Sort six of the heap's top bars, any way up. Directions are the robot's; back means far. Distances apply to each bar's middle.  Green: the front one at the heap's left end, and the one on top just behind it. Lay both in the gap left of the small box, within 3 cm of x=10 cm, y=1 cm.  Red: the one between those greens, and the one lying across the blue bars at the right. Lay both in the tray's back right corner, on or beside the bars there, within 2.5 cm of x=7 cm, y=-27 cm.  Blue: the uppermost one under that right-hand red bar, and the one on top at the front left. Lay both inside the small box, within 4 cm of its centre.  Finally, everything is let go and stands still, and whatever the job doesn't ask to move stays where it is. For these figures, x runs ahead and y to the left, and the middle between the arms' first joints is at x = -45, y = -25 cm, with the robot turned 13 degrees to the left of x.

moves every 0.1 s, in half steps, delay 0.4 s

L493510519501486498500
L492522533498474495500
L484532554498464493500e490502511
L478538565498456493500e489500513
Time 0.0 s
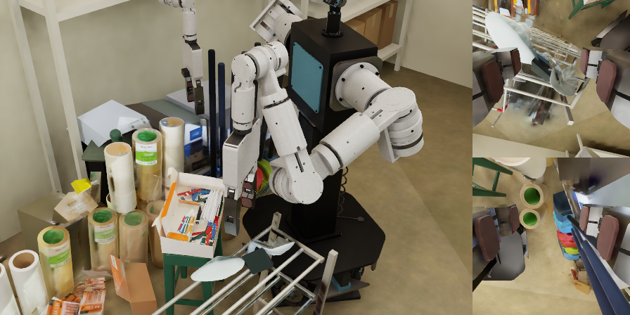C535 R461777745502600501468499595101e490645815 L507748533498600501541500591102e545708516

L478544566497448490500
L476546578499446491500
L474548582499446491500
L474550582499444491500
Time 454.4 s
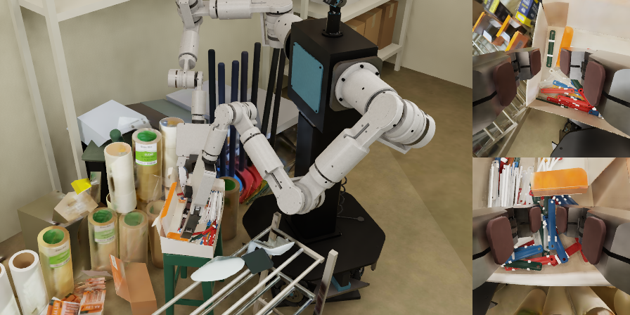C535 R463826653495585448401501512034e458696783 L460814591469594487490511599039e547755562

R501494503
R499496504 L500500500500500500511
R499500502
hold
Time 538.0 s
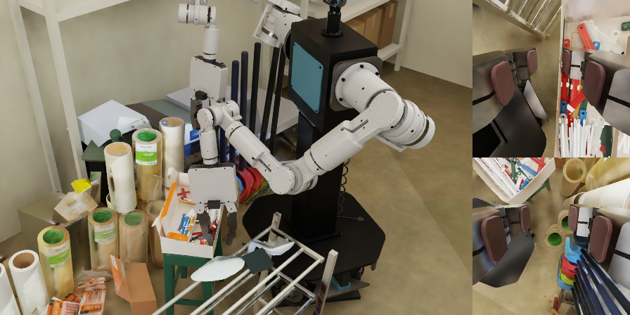C535 R472779697491599490429500570070e468655786 L490831597510596475402514512052e541749577

hold
hold
hold
hold
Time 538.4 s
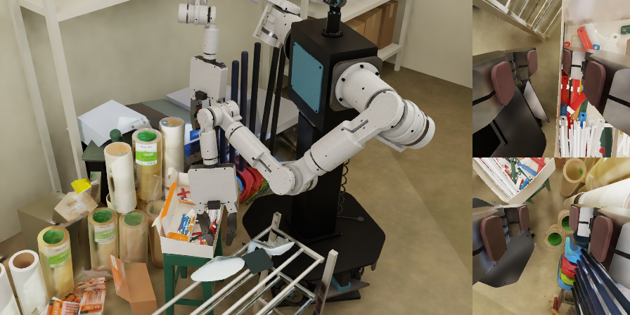C535 R472779697491599490429500570071e468655786 L490830596510596475402514512052e541749577

L500504500
hold
L500502500
L500502500
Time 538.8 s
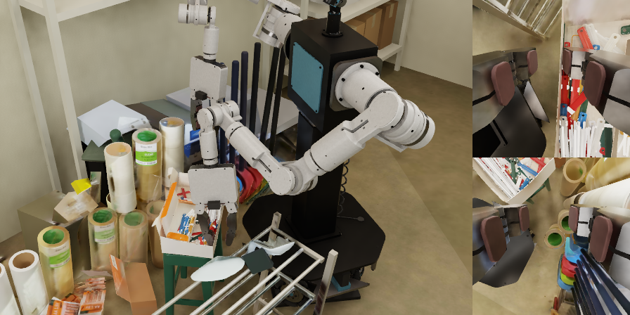C535 R472779697491599490429500570070e468655786 L490830596510596475402514512052e541749577

L500504500
hold
L500504500
L500500500
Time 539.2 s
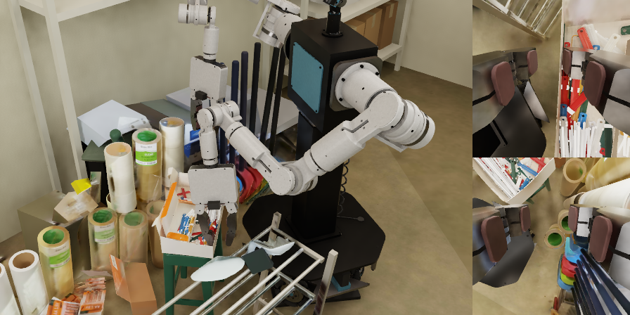C535 R472779697491599490429500570070e468655786 L490830596510596475402514512052e541749577

L500500500
hold
hold
hold
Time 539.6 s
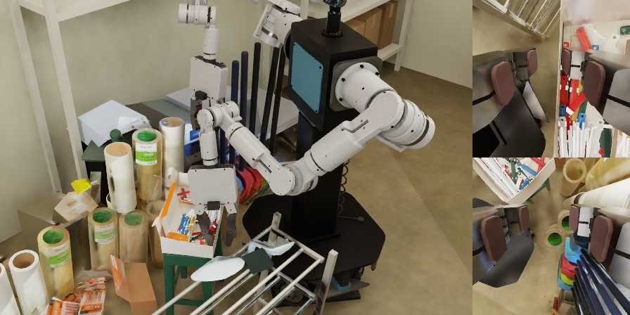C535 R472779697491599490429500570071e468655786 L490831596510596475402513512052e541749576

hold
hold
hold
hold
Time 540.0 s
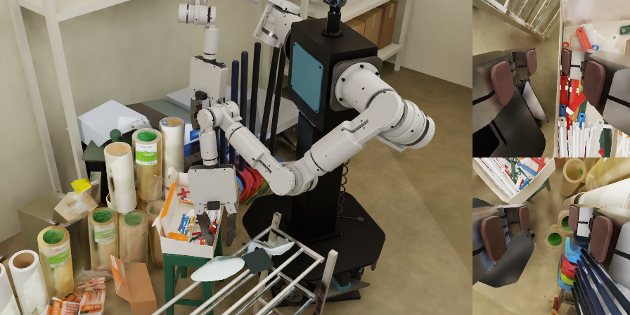C535 R472779697491599490429500570070e468655786 L490831596510596475402513512052e541749576

hold
hold
hold
hold
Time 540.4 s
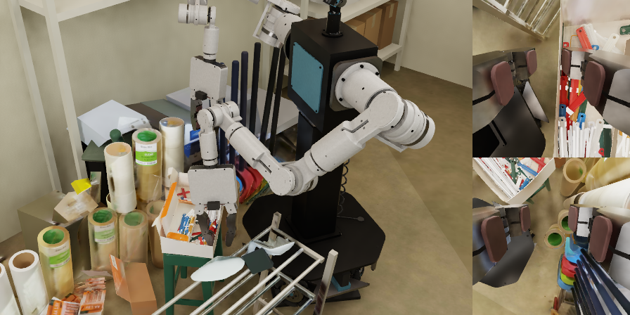C535 R472779697491599490429500570070e468655786 L490831596510596475402513512052e541749576

hold
hold
hold
hold
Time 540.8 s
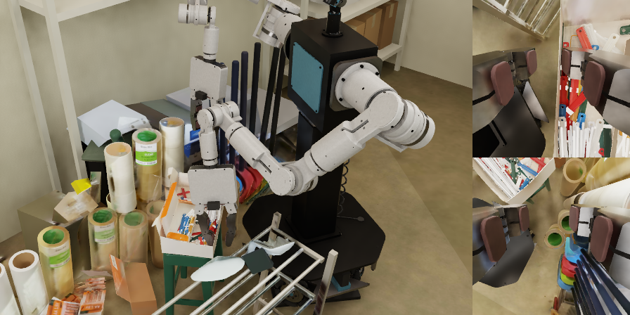C535 R472779697491599490429500570071e468655786 L490831596510596475402513512052e541749576

hold
hold
hold
hold
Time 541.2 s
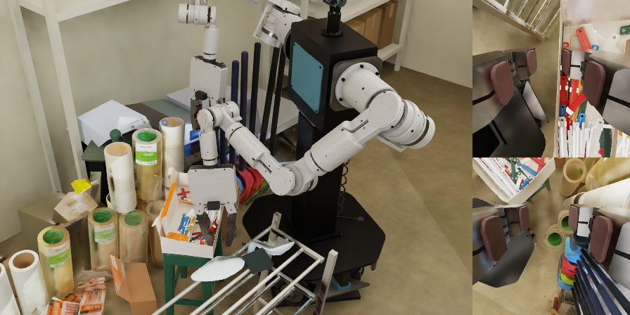C535 R472779697491599490429500570070e468655786 L490831596510596475402513512052e541749576

hold
hold
hold
hold
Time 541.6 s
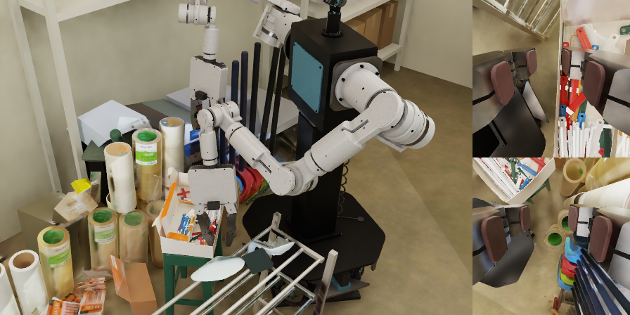C535 R472779697491599490429500570070e468655786 L490831596510596475402513512052e541749576

hold
hold
hold
hold
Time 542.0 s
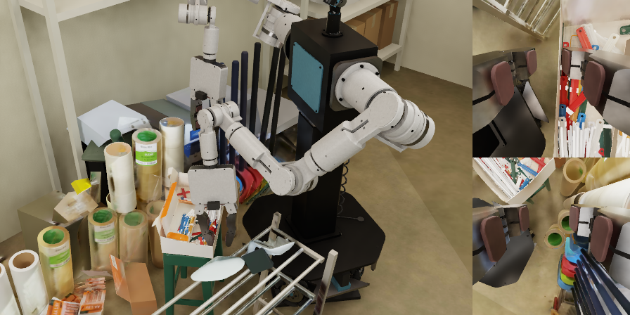C535 R472779697491599490429500570071e468655786 L490831596510596475402513512052e541749576

hold
hold
hold
hold
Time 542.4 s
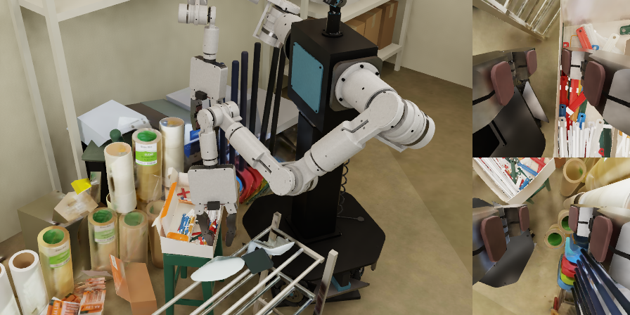C535 R472779697491599490429500570070e468655786 L490831596510596475402513512052e541749576

hold
hold
hold
hold
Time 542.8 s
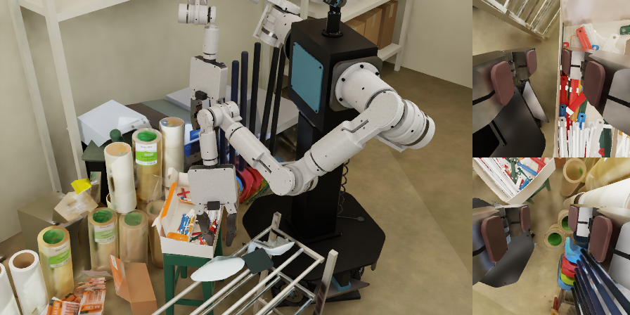C535 R472779697491599490429500570070e468655786 L490831596510596475402513512052e541749576

hold
hold
hold
hold
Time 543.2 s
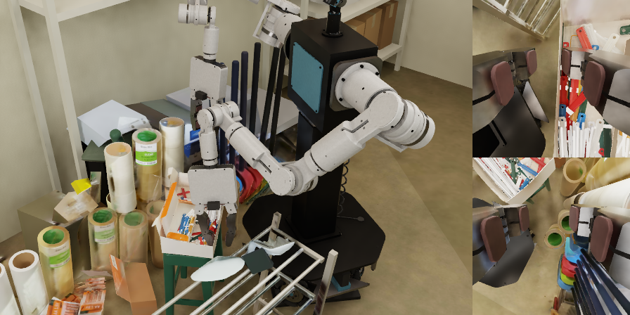C535 R472779697491599490429500570071e468655786 L490831596510596475402513512052e541749576

hold
hold
hold
hold
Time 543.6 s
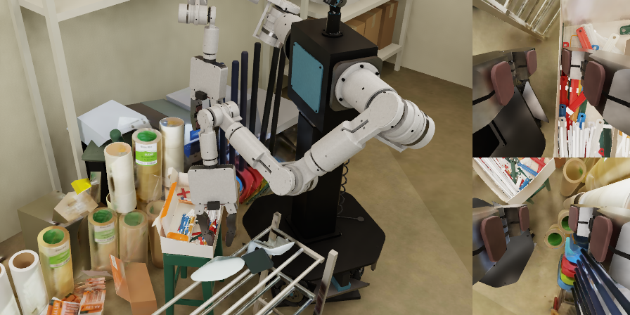C535 R472779697491599490429500570070e468655786 L490831596510596475402513512052e541749576

hold
hold
hold
hold
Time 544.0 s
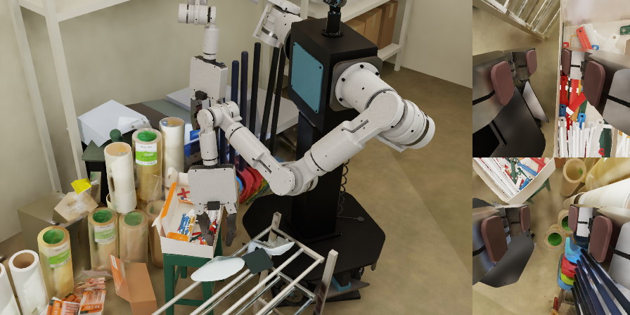C535 R472779697491599490429500570070e468655786 L490831596510596475402513512052e541749576

hold
hold
hold
hold
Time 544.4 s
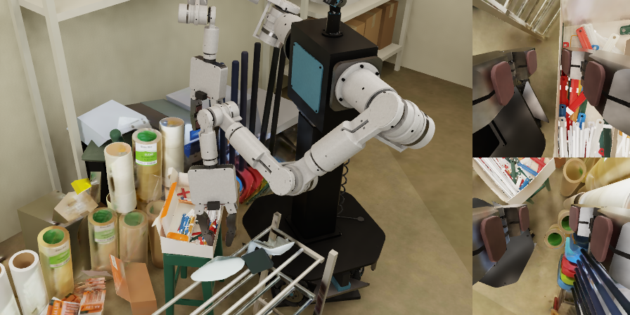C535 R472779697491599490429500570071e468655786 L490831596510596475402513512052e541749576

hold
L501500503
L501498503
L501498504
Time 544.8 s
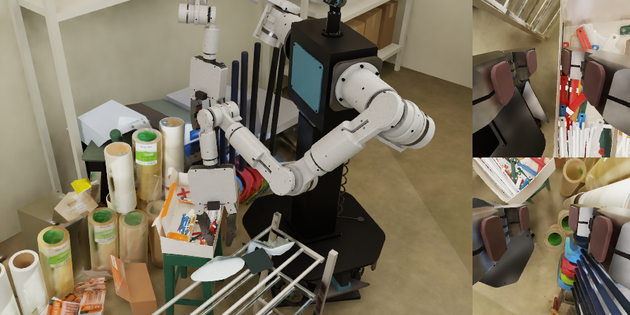C535 R472779697491599490429500570070e468655786 L490831596510596475402513512052e541749576

L501498504
hold
L501500504
L502500505
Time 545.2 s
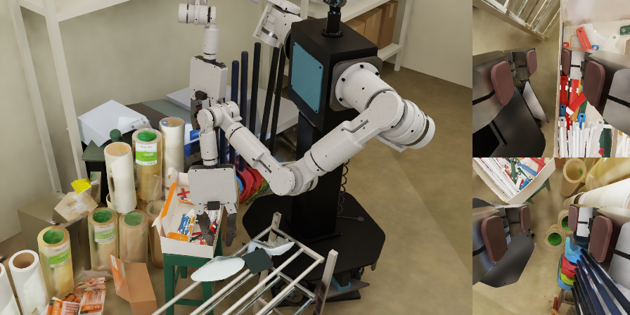C535 R472779697491599490429500570070e468655786 L490831596510596475402513512052e541749576

L501498504
L500500506
L502500507
L502500507
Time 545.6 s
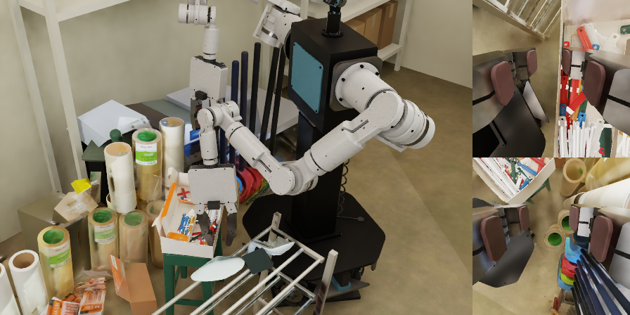C535 R472779697491599490429500570071e468655786 L490831596510596475402513512052e541749577

hold
hold
L501500504
L500498506
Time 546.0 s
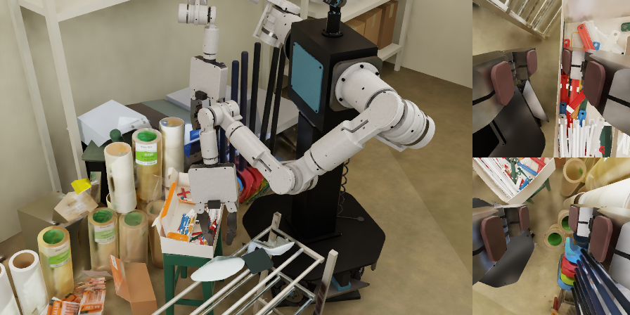C535 R472779697491599490429500570070e468655786 L490831597510596475402513511052e541749578

L501498504
L502500505
L502500505
L501500504
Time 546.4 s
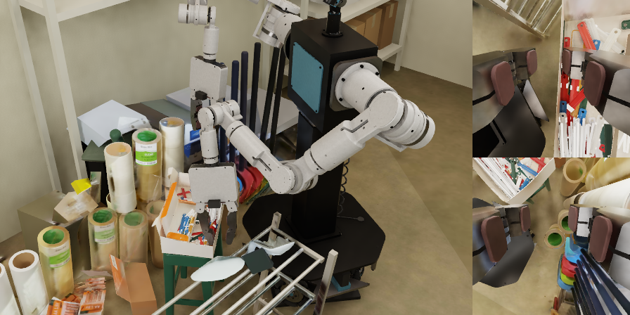C535 R472779697491599490429500570070e468655786 L490831598510596475402513512052e541749578

L500500506
L501500504
L501500504
L501500504
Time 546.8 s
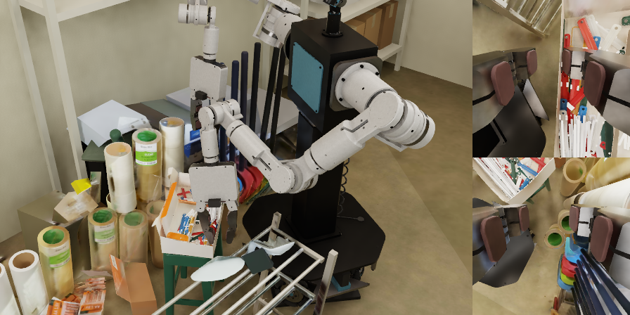C535 R472779697491599490429500570071e468655786 L491831599510596475402513512052e541749579

L502500507
L501500504
L501500504
hold
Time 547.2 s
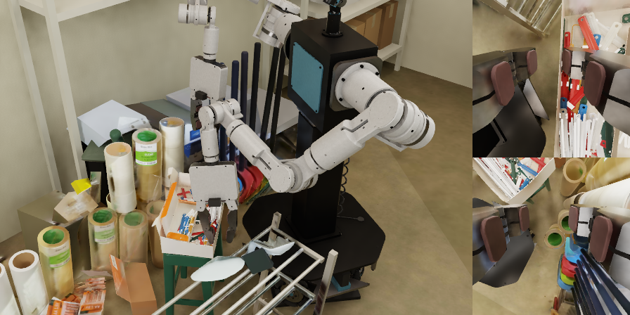C535 R472779697491599490429500570070e468655786 L491831600510596475402513512052e541749579

hold
hold
hold
hold
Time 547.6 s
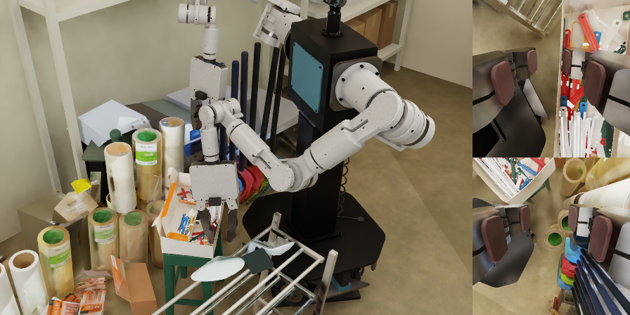C535 R472779697491599490429500570070e468655786 L491831601510596475402513512052e541749580

hold
hold
hold
hold
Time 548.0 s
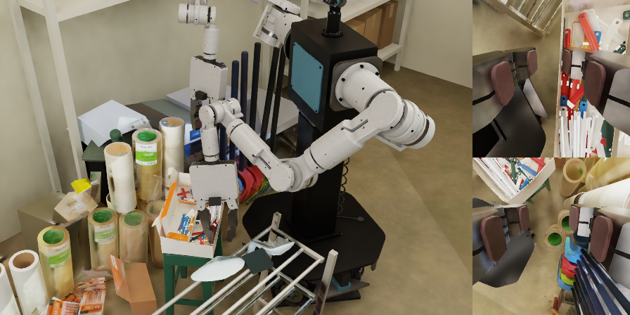C535 R472779697491599490429500570071e468655786 L491831601510596475402513512052e541749580

hold
hold
hold
hold
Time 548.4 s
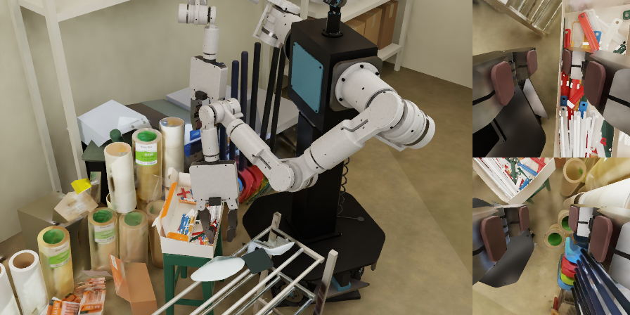C535 R472779697491599490429500570070e468655786 L491831601510596475402513512052e541749580

hold
hold
hold
hold
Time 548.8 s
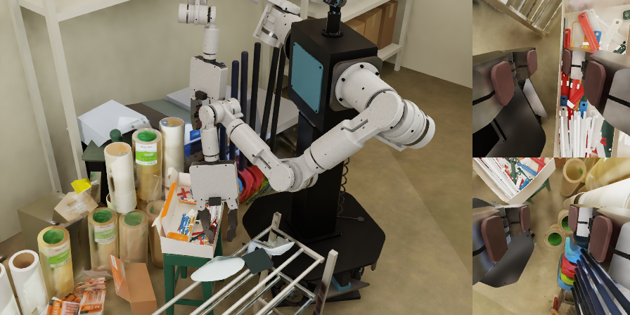C535 R472779697491599490429500570070e468655786 L491831601510596475402513512052e541749580

hold
hold
hold
hold
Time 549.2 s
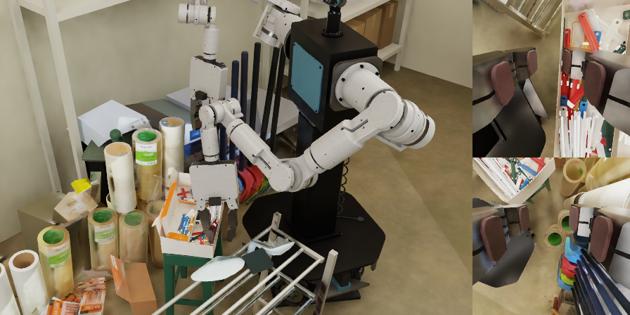C535 R472779697491599490429500570071e468655786 L491831601510596475402513512052e541749580

hold
hold
hold
hold
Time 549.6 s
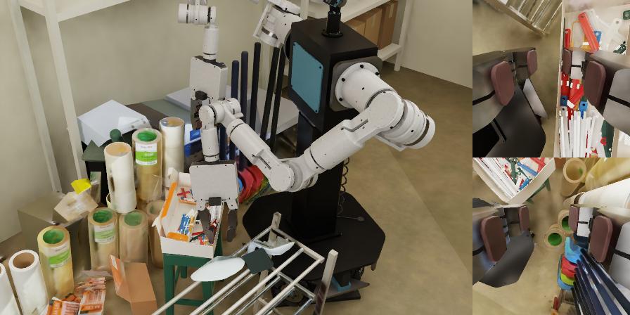C535 R472779697491599490429500570070e468655786 L491831601510596475402513512052e541749580

hold
hold
hold
hold
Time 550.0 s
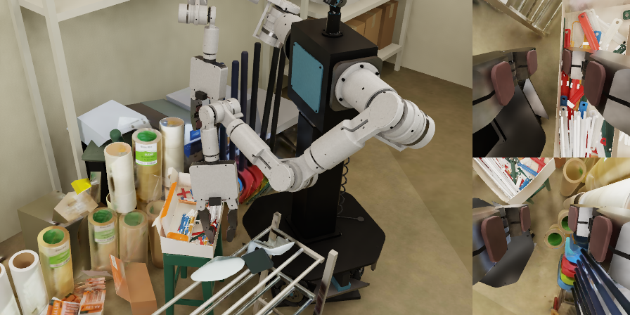C535 R472779697491599490429500570070e468655786 L491831601510596475402513512052e541749580

hold
hold
hold
hold
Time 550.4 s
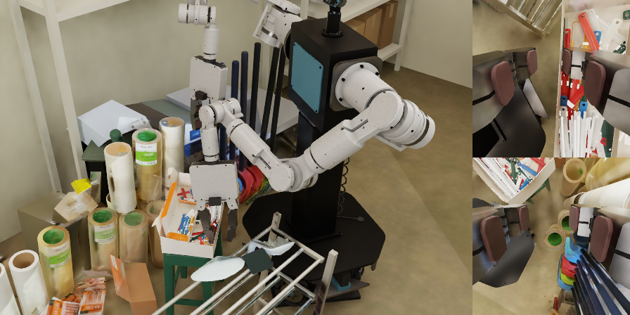C535 R472779697491599490429500570071e468655786 L491831601510596475402513512052e541749580

hold
hold
hold
hold
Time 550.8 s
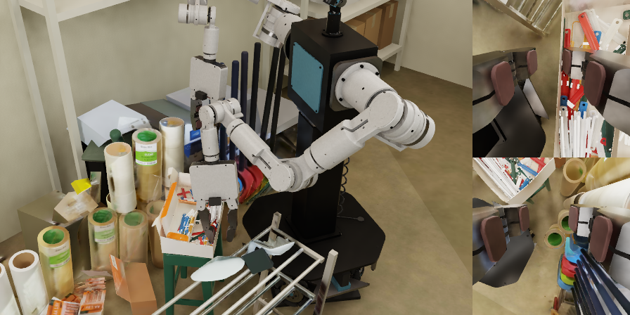C535 R472779697491599490429500570070e468655786 L491831601510596475402513512052e541749580

hold
hold
hold
hold
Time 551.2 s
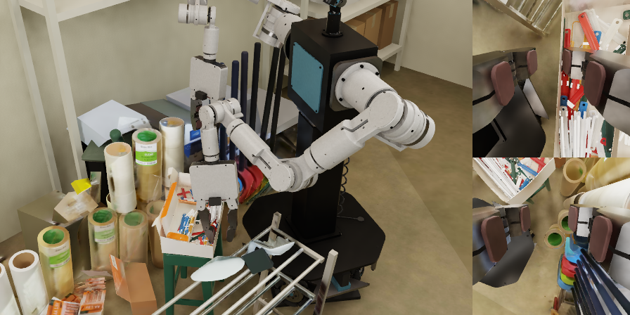C535 R472779697491599490429500570070e468655786 L491831601510596475402513512052e541749580

hold
hold
hold
hold
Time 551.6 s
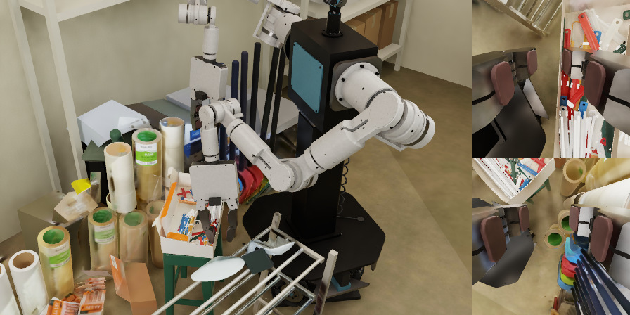C535 R472779697491599490429500570071e468655786 L491831601510596475402513512052e541749580

hold
hold
hold
hold
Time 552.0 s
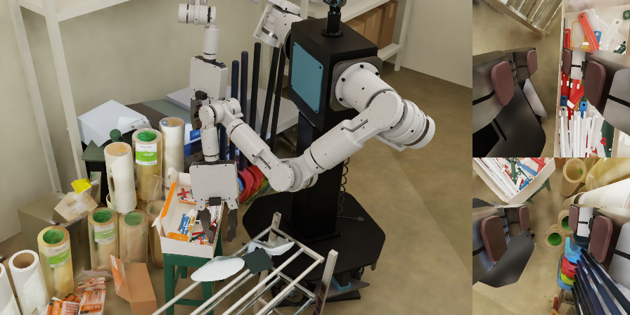C535 R472779697491599490429500570070e468655786 L491831601510596475402513512052e541749580

hold
hold
hold
hold
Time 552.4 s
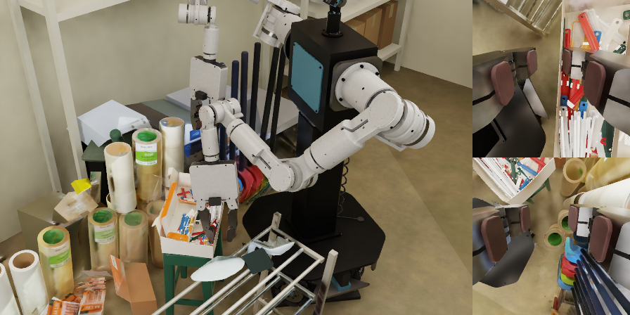C535 R472779697491599490429500570070e468655786 L491831601510596475402513512052e541749580

hold
hold
hold
hold
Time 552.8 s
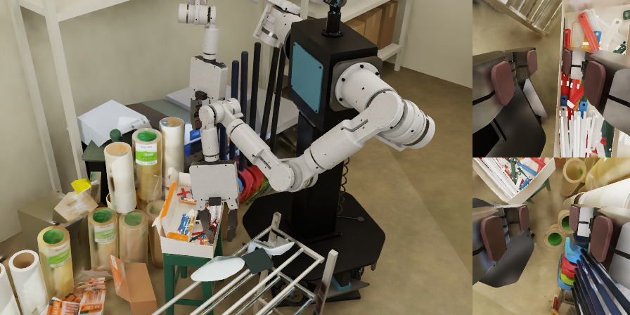C535 R472779697491599490429500570071e468655786 L491831601510596475402513512052e541749580

hold
hold
hold
hold
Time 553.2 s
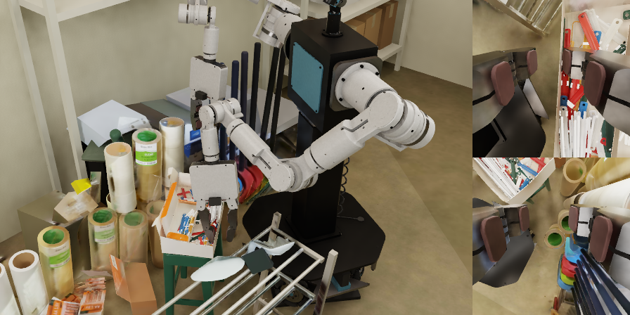C535 R472779697491599490429500570070e468655786 L491831601510596475402513512052e541749580

hold
hold
hold
hold
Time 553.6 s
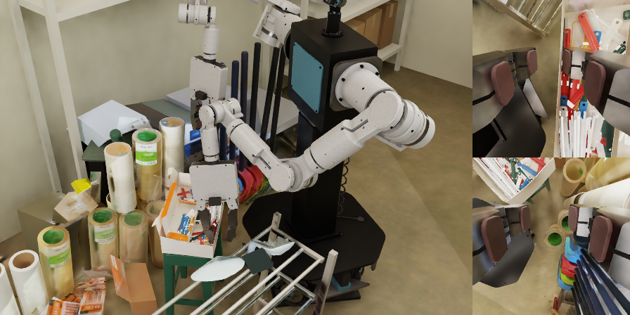C535 R472779697491599490429500570070e468655786 L491831601510596475402513512052e541749580

hold
hold
hold
hold
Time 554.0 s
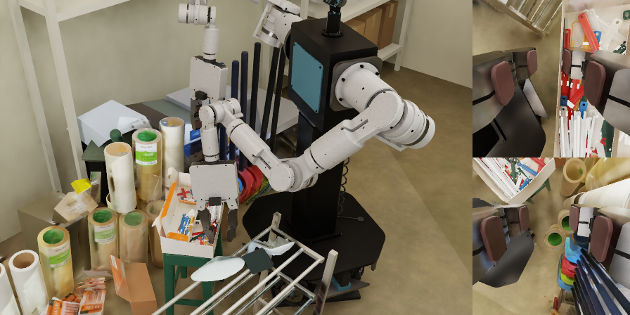C535 R472779697491599490429500570071e468655786 L491831601510596475402513512052e541749580

hold
hold
hold
hold
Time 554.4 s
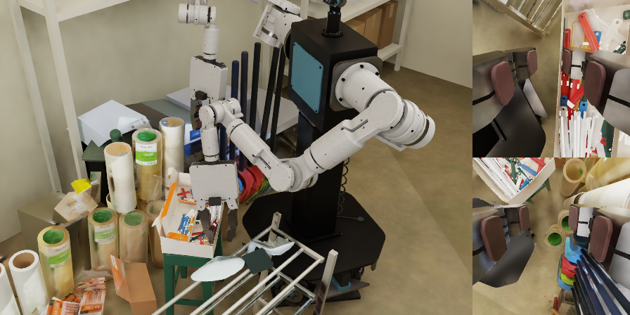C535 R472779697491599490429500570070e468655786 L491831601510596475402513512052e541749580

hold
hold
hold
hold
